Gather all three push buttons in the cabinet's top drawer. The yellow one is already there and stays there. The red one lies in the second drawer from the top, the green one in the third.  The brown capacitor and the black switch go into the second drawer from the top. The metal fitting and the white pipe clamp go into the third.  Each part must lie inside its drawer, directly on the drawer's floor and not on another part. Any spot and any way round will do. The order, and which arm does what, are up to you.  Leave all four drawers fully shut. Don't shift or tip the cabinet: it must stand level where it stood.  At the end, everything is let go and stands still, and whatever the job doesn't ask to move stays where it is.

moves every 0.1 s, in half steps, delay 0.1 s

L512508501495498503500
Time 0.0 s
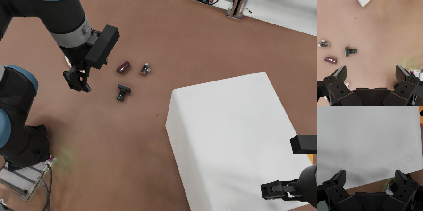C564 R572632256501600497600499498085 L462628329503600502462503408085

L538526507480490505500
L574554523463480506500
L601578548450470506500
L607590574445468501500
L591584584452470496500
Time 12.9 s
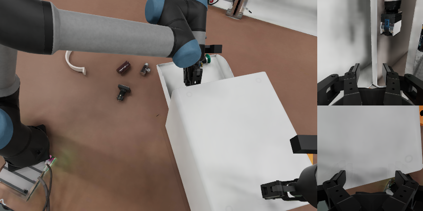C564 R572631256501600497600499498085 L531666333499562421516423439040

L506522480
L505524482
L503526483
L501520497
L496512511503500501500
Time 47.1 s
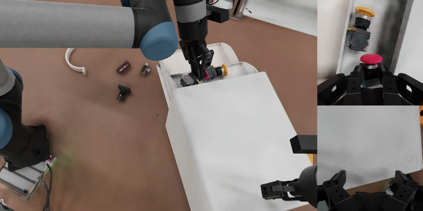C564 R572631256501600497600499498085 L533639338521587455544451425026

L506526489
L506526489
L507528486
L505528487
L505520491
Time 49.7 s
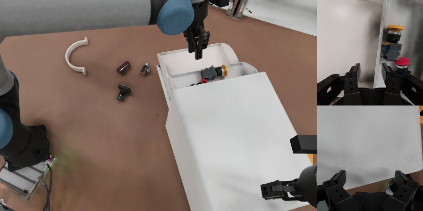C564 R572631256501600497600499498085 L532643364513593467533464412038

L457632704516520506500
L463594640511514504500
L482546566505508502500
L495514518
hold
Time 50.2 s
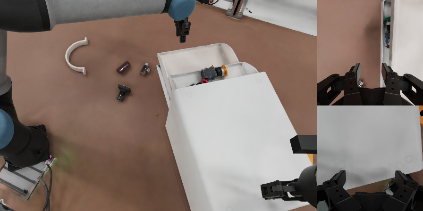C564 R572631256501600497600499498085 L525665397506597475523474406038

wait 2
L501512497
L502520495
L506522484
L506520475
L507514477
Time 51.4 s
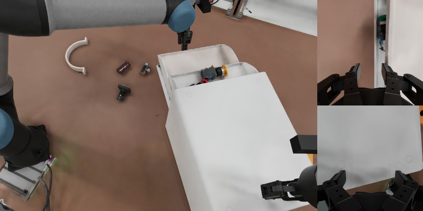C564 R572631256501600497600499498085 L527669391506597475523474406038

L509498463
L508496461
L505498473
L505498473
L506498471
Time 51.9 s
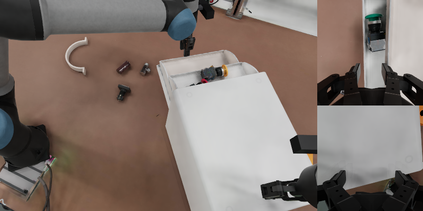C564 R572631256501600497600499498085 L529669384506597475523475406038

L509498463
L509498463
L509498463
L508498461
L508498461
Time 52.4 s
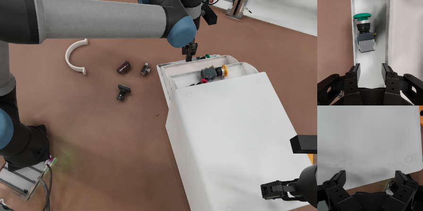C564 R572631256501600497600499498085 L531669377506597475523475406038

L509498463
L509498463
L509498463
L509498463
L508498465
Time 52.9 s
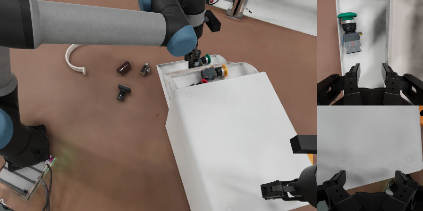C564 R572631256501600497600499498085 L533669370506597475523475406038

L507498468
L506498471
L505498473
L499488494
L495480513
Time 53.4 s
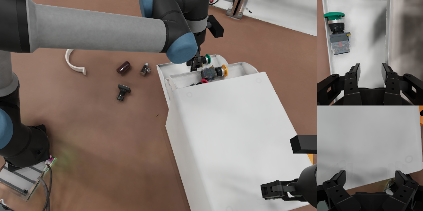C564 R572631256501600497600499498085 L534669365506597475523475406038

L491472528500500500512
L491470533500500500512
L495478522499500498512
L498486510
L500494500
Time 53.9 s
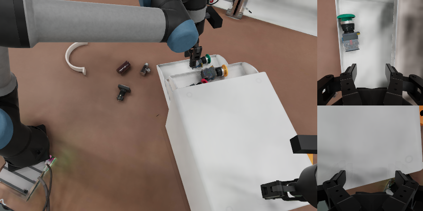C564 R572631256501600497600499498085 L532665371506597475523474406051

L500494500
L500496500
L499496498
hold
hold
hold
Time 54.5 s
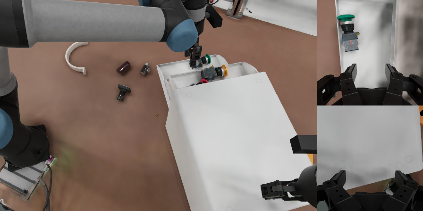C564 R572631256501600497600499498085 L532664371507597475523474406051

hold
L510510513509494505500
L532534540527484512500
L553552564545476517500
L553548557543478513500
L531526530525488506500
L510510507507496501500
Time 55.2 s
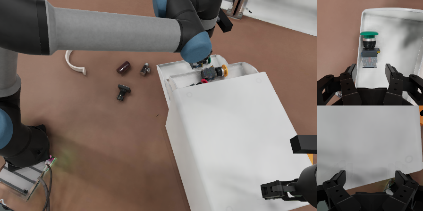C564 R572631256501600497600499498085 L540671381500600500537500407051

L502504499
L502504499
L502504499
L502504499
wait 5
L500512500
L500524500
L500534500
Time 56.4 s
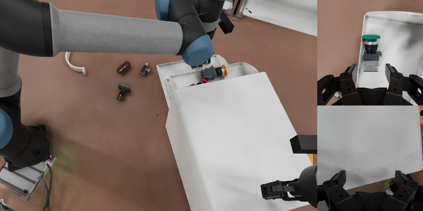C564 R572631256501600497600499498085 L541673380500600500537500407051

L500524500
L497524499501498502500
L497526499
L497536499
L497526499
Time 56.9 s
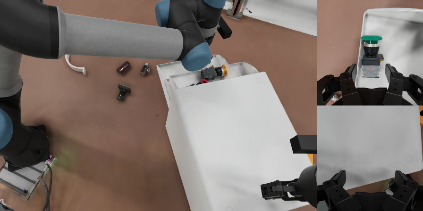C564 R572631256501600497600499498085 L541679381500600500538500407051

L497514499498500501460
L497502499498500501460
L497500499498500501460
L496498500500500500465
L496496500500500500466
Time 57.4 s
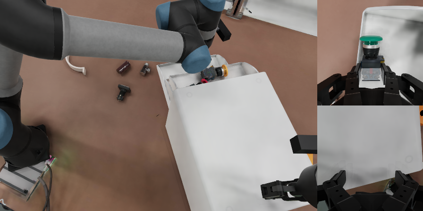C564 R572631256501600497600499498085 L541681380500600500538500407034

L496494500500500500466
L497468499500500500466
L498444501
L500416500496502500490
L497406499491506500490
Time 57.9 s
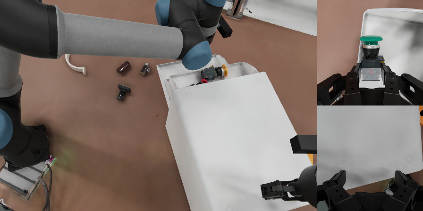C564 R572631256501600497600499498085 L541674380500600500538500407034

L492400486488508497490
L485404476488508497490
L473418455488506497490
L466428445488508499490
L460436432488508497490
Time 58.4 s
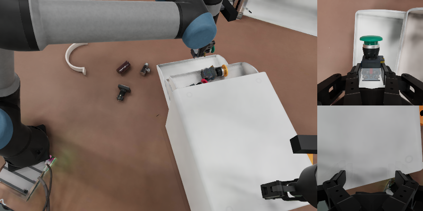C564 R572631256501600497600499498085 L538656375500600491533491406034

L462436432488508497490
L460440428488506499490
L461440430490508498490
L463446433490508498490
L465450439490508498490
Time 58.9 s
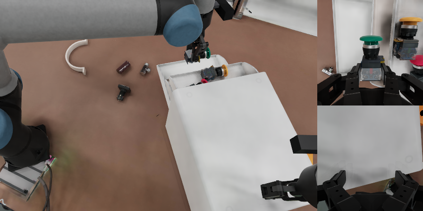C564 R572631256501600497600499498085 L530643359501598482527483405034

L476470463494504501490
L488484483
L495496498
L497496499
L497498499
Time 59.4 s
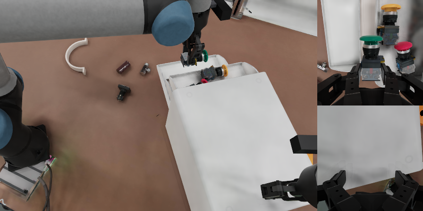C564 R572631256501600497600499498085 L527638353501598479525480405034

L497498499
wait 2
L486502474
L459508426
L448512407
L465508439
L492502482
hold
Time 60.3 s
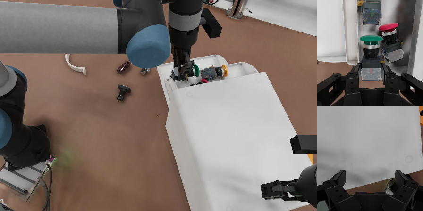C564 R572631256501600497600499498085 L519640341500598479524480405034

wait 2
L501512497
L502522495
L501528493
L502522495
L501518497
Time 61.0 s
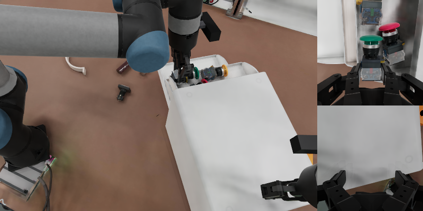C564 R572631256501600497600499498085 L519643340501598479524479405034

L501512497500500500514
L499508498500500500512
L499504498500500500512
L500502500500500500508
L500480504
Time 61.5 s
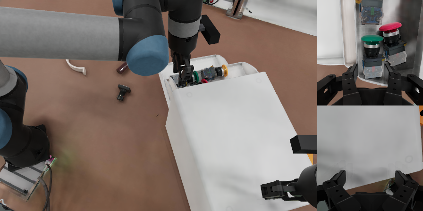C564 R572631256501600497600499498085 L520644340501598479524479405046

L500458509
L498440521497500497500
L497438528495500494500
L493446543494500492500
L492452550494500492500
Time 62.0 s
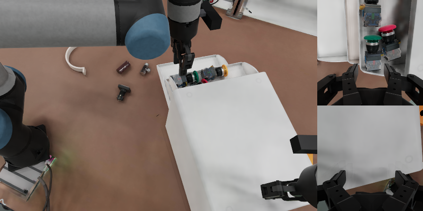C564 R572631256501600497600499498085 L519633344504597477524476406046

L493472538496498495500
L497486517
hold
hold
hold
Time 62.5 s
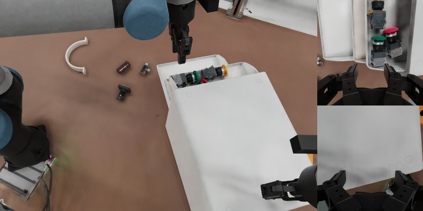C564 R572631256501600497600499498085 L518630348506597475524474406046

L501544522
L494626560
L487660572
L487608548
L495536513
L500504500
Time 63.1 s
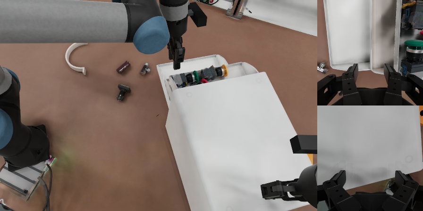C564 R572631256501600497600499498085 L517651358506597475524474406046

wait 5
L501504488495500498500
L505506478488500497500
L507506468482500495500
L506504480488500497500
L506504480488500497500
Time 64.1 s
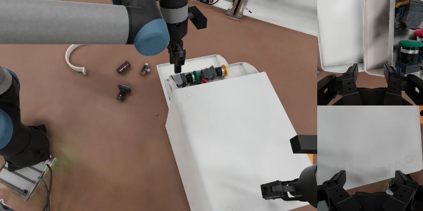C564 R572631256501600497600499498085 L518652354508594467523466409046

L507504477487500495500
L509504467482500495500
L507504468482500495500
L508504470483500497500
L506506471482500495500
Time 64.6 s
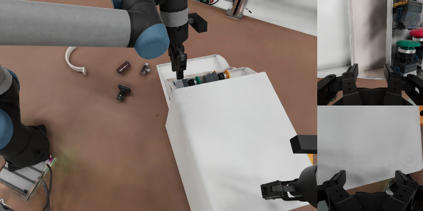C564 R572631256501600497600499498085 L520653347511589456522455414046

L508506470482500495500
L507506468480500494500
L509506467480500494500
L506504475482500495500
L506504475483500497500
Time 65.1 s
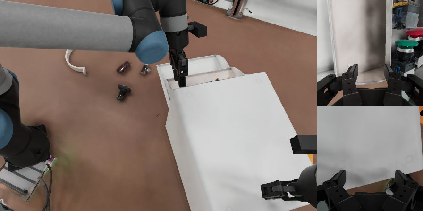C564 R572631256501600497600499498085 L521654341514582444520443421046

L506506475482500495500
L507508468480500494500
L508506470480500494500
L508506470480500494500
L507506472480500494500
